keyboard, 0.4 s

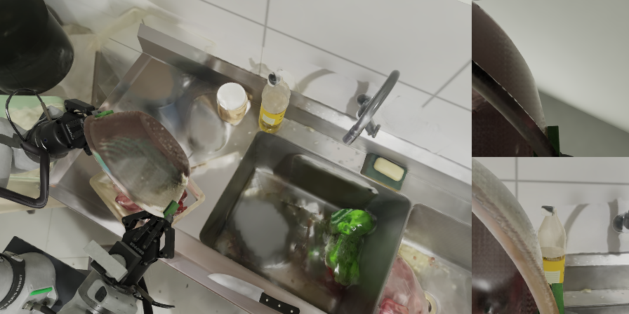R -130 654 145, 59 -10 80, 80 -7 -59, 4. L -268 606 325, 87 -48 10, -35 -46 81, 4. Camera 1176, 0 93 36, 100 0 0

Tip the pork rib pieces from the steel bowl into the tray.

R> d16 r7 w13 k11 e1 j18 x4 L> d37 r8 w26 k12 e1 j18 x4
